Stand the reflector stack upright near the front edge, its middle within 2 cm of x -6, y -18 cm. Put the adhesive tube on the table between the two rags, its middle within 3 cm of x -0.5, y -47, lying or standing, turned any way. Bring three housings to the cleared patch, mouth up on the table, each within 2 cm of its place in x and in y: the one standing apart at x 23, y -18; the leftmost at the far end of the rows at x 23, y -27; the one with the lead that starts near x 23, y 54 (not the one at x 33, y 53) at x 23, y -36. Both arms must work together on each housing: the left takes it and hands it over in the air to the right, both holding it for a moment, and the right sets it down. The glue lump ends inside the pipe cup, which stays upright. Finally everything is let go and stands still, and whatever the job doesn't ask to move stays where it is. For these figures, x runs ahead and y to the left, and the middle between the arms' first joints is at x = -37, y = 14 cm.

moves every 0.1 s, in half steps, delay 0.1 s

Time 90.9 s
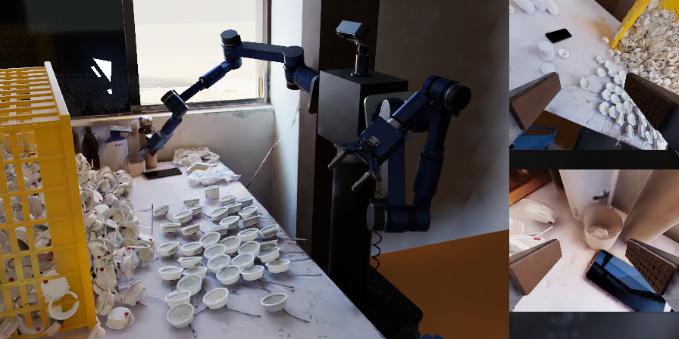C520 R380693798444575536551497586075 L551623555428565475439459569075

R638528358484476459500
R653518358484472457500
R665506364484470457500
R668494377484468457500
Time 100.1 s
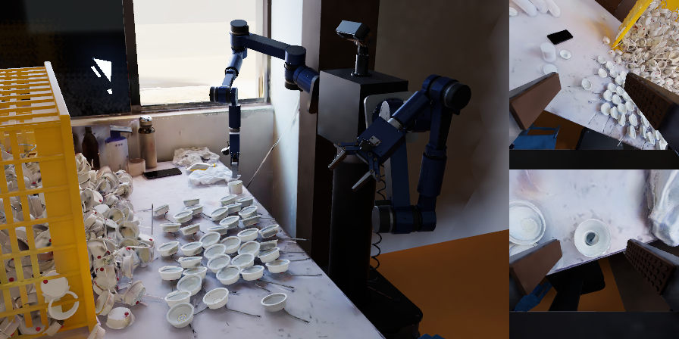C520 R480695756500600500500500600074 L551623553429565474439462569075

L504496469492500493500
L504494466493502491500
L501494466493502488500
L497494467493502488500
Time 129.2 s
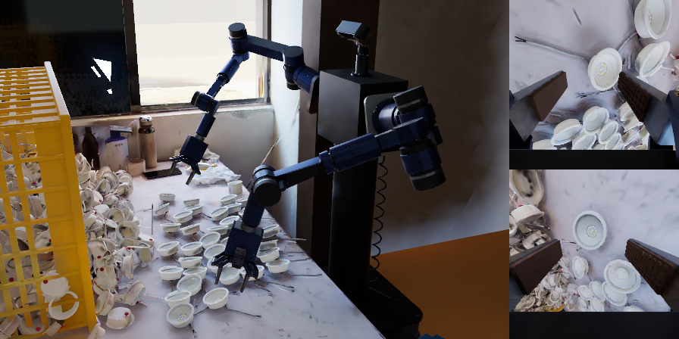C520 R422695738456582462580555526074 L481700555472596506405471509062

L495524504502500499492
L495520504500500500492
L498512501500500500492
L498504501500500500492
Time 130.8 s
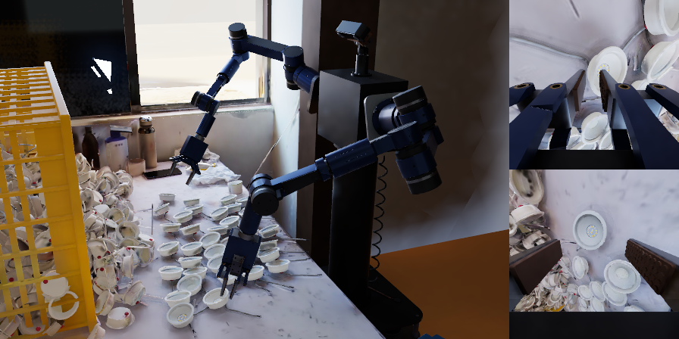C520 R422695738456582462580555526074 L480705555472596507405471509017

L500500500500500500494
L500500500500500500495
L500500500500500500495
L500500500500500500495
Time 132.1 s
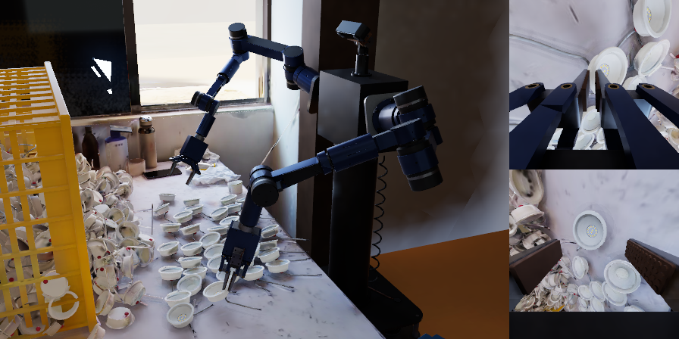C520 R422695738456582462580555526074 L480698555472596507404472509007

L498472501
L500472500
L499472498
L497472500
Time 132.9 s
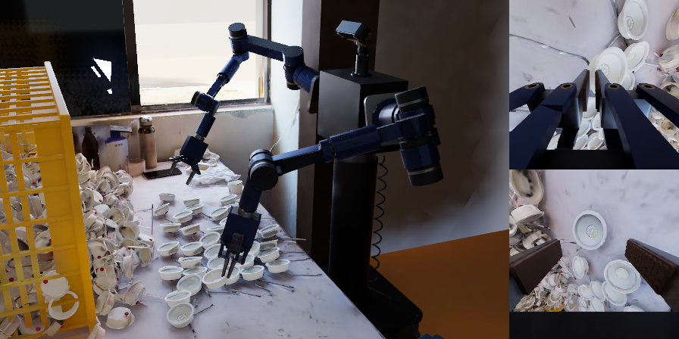C520 R422695738456582462580555526074 L480689555472596507405472509007

hold
L489498521501504502500
L456492577502518506500
L423486651504534512500
L409478715506544518500
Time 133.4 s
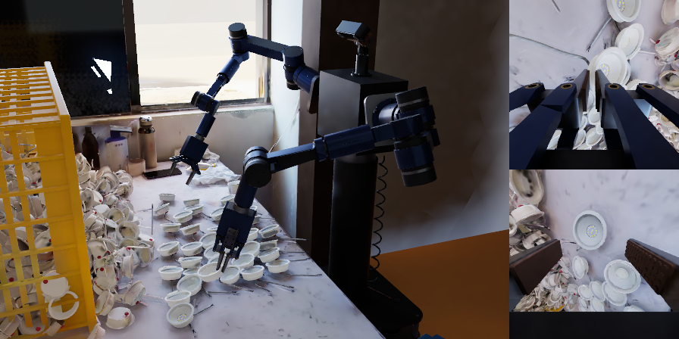C520 R422695738456582462580555526074 L474688567470595510407468517007

L415468759508552519500
L436460780509556521500
L466458785508556519500
L490462748505548516500
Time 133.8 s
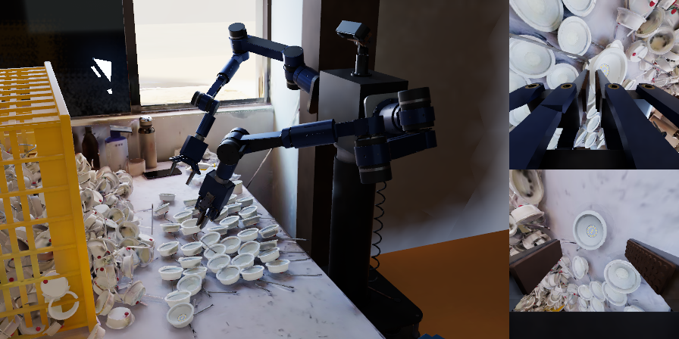C520 R422695738456582462580555526074 L457680622463588529426453548007

L506470700504538515500
L511480621502522509500
L507494545501508502500
L501500507
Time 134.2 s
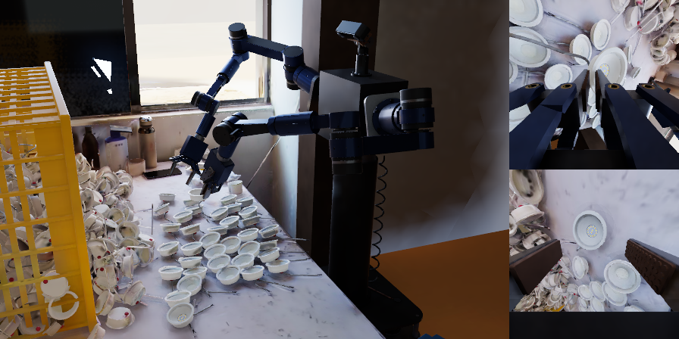C520 R422695738456582462580555526074 L458675657464584540443446562007

hold
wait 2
R499498498
R499496488503496500500
R497494477506492501500
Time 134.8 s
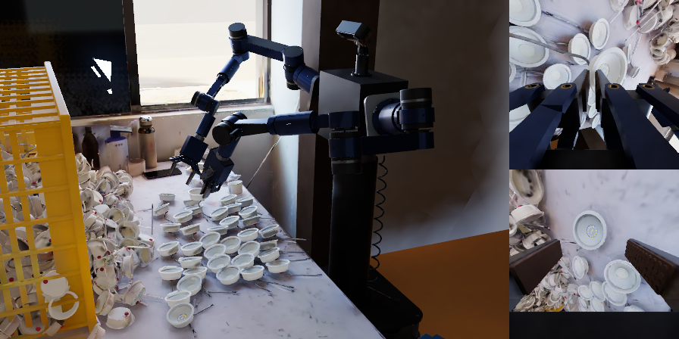C520 R422695738456582463579555526074 L457674658464584540443446562007

R496490465508488501500
R500486454508482501500
R503482442508478501500
R505476435511474501500
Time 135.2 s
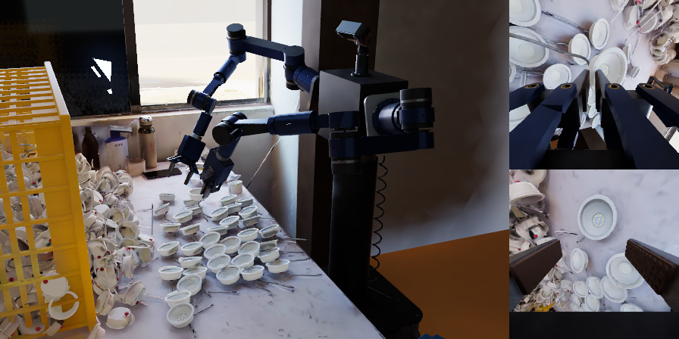C520 R422693730460584463575553539074 L457674658464584540443446562007

R514470426513470500500
R519466420512468499500
R526462414510466500500
R537458411510462500500
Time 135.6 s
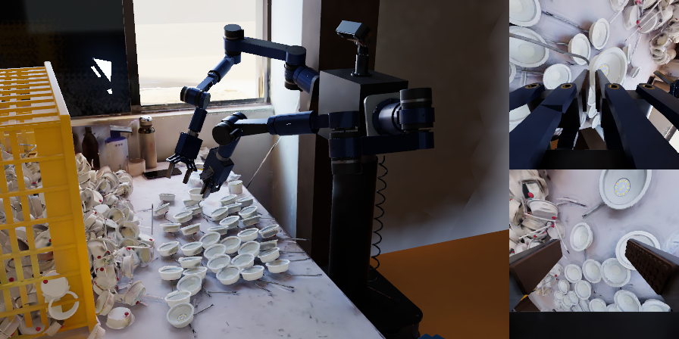C520 R425687715468587463564548560074 L457674658464584540443446562007

R546454409509460498500
R550450411507460499500
R555452414507460499500
R557450420506460498500
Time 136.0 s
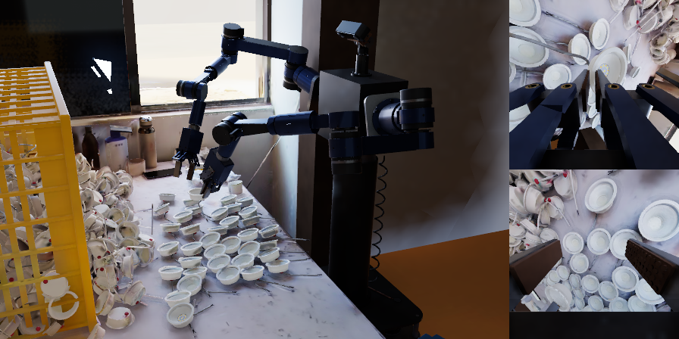C520 R435677696480590462542543580074 L457674658464584540443446562007

R560450428503462498500
R556454436502466499500
R552458447503468500500
R544466458500474500500
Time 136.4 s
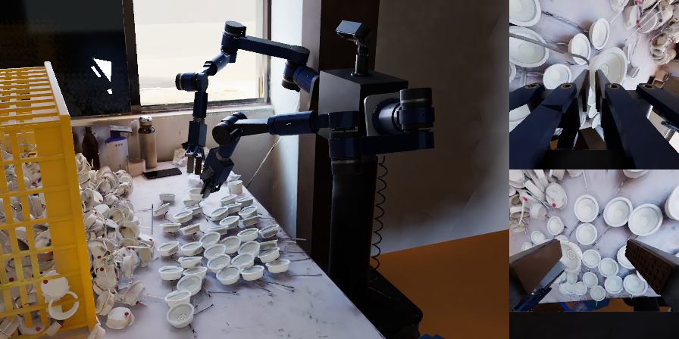C520 R447668682492592461519540590074 L457674658464584540443446562007

R534476469500482500500
R519486482500490500500
R507494492
hold
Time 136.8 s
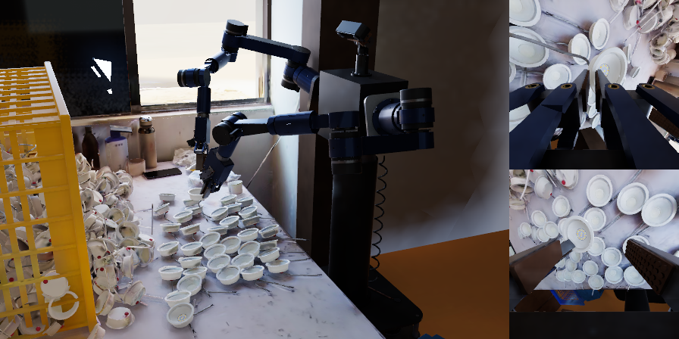C520 R453663677497592461508539592074 L457674658464584540443446562007

hold
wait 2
R499508496500500500495
R500518490500500500495
R501520492500500500494
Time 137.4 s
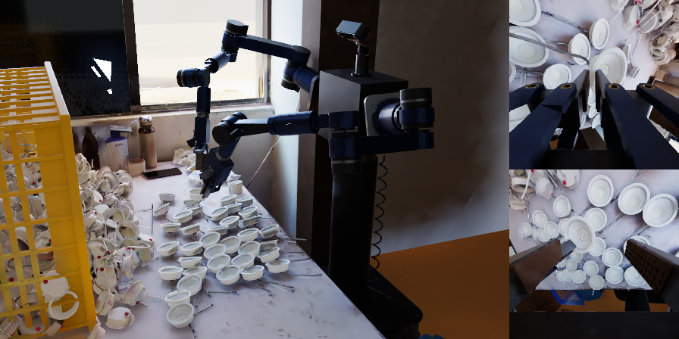C520 R453664676497592460508540591072 L457674658464584540443446562007

R499518493499500498494
R499516493499500498494
R501516494500500500494
R501514494500500500494
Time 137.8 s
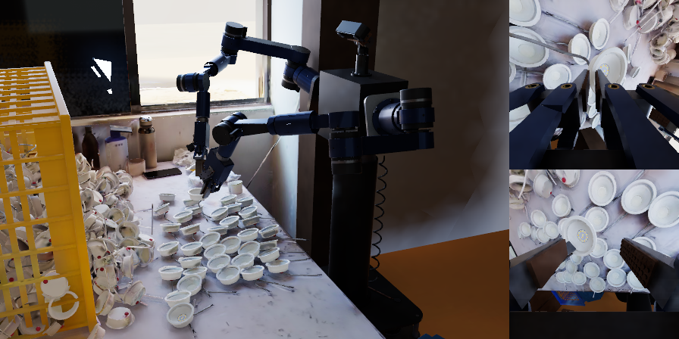C520 R453667674497591460508540591064 L457674658464584540443446562007

R501512494500500500494
R501512494500500500494
R499510496500500500494
R500506497500500500494
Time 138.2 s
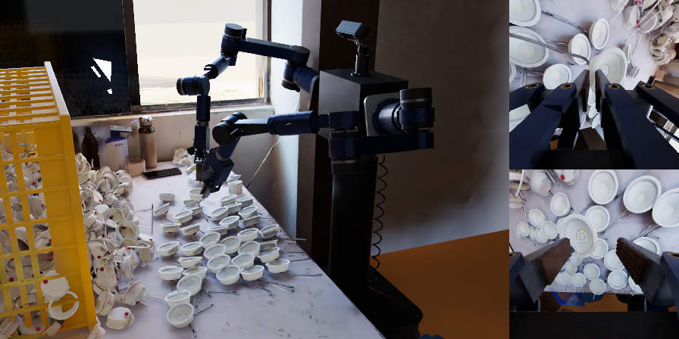C520 R453670673497591460508541591055 L457674658464584540443446562007

R500506497500500500494
R500508497500502500494
R500508497500500500494
R500506497500500500494
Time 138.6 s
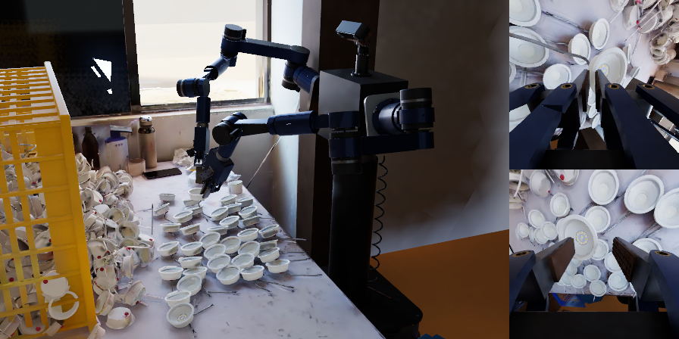C520 R453671672497591459508541591047 L457674658464584540443446562007

R499506498499500498494
R502506499499500498494
R500504500500500500494
R499504498500500500494
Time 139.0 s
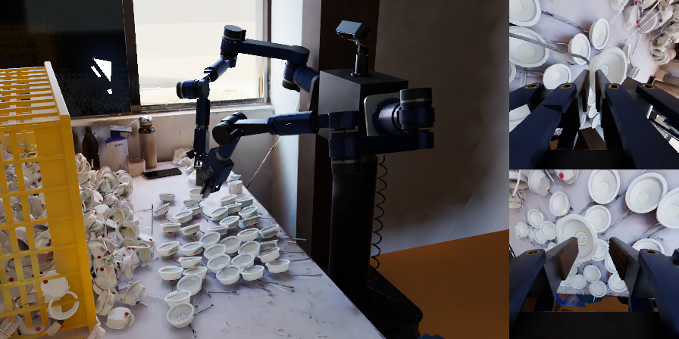C520 R453672672497591459508541591038 L457674658464584540443446562007

R500504497500500500494
R502504499500500500494
R499504498500500500494
R499506498500500500494
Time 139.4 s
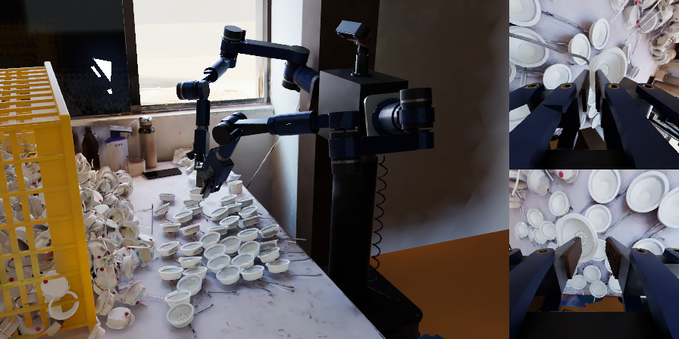C520 R453673671497591459508541591030 L457674658464584540443446562007

R500506497500500500494
R500504497
R502504499
R502504499
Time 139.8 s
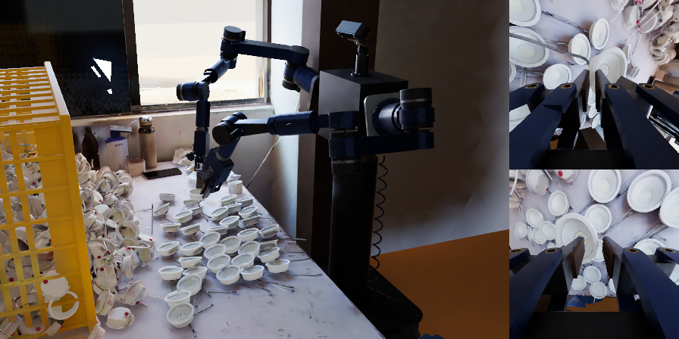C520 R453674671497591459508541591023 L457674658464584540443446562007

hold
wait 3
R498502501
R498504501
R500504500499500498500
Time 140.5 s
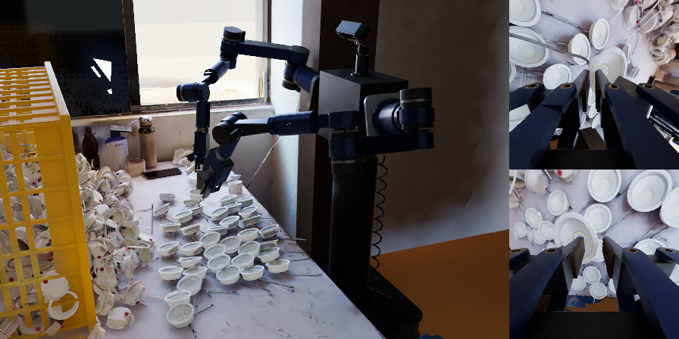C520 R453675671498591459508541591023 L457674658464584540443446562007

R499504498
R497506500499500498500
R500506500498500497500
R498506501
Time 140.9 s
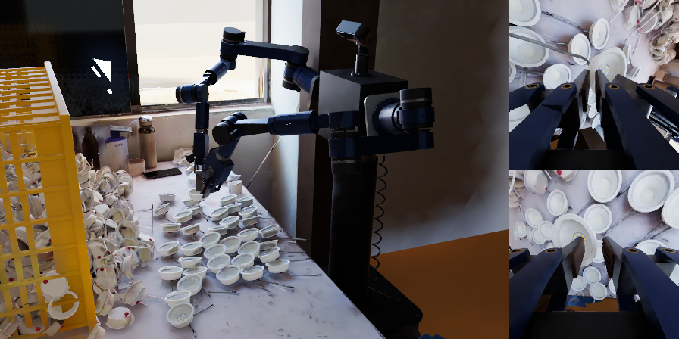C520 R453676670499591458508542590023 L457674658464584540443446562007

R498504501
hold
hold
R500500500500500500495
R500500500500500500495
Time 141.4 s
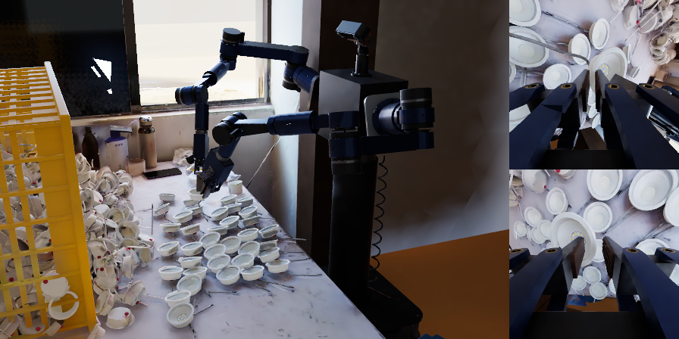C520 R453676670499591458508542590022 L457674658464584540443446562007

R500500500500500500494
R500500500500500500494
R500500500499500498494
R500500500500500500495
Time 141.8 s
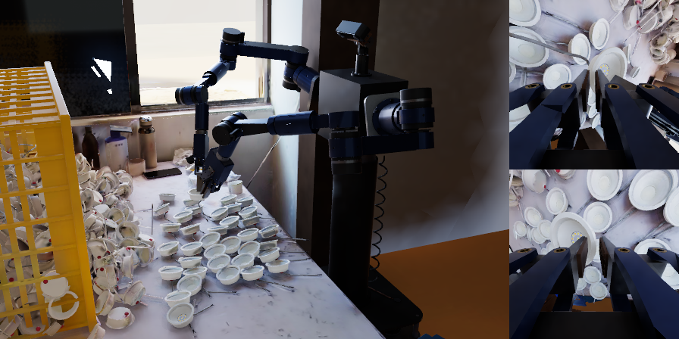C520 R453676670500591457508542590014 L457674658464584540443446562007

R500500500500500500495
R500500500499500498495
R498500501500500500495
R500500500500500500495
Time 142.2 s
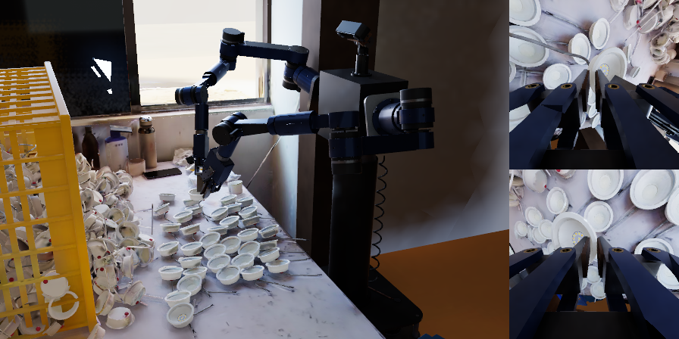C520 R453676670500590457509543590009 L457674658464584540443446562007

R500500500500500500495
R500500500500500500507
hold
hold
